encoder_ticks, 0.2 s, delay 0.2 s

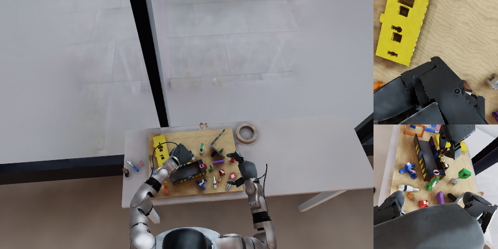R joints -4 -46 2 -5 1 4 4, 316 -185 148, 29 75 -59, 90 -2 43, 95, tips -17 20 126, -20 128 124, -47 34 57. L joints -57 20 -52 36 61 -8 -11, 391 16 75, 7 6 -100, 53 -85 -2, 11, tips 22 69 118, 27 87 123, 51 33 44. Camera -41 -21 1173, 49 0 -87, -3 -100 -2
2008,1526,2071,1992,2056,2090,2097,95,-17,20,126,-20,128,124,-47,34,57,1400,2275,1461,2463,2742,1956,1928,11,22,69,118,27,87,123,51,33,44

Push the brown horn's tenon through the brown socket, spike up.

2008,1526,2071,1992,2056,2090,2097,95,-17,20,126,-20,128,124,-47,34,57,1396,2263,1461,2471,2742,1956,1930,0,22,69,118,27,87,123,51,33,44
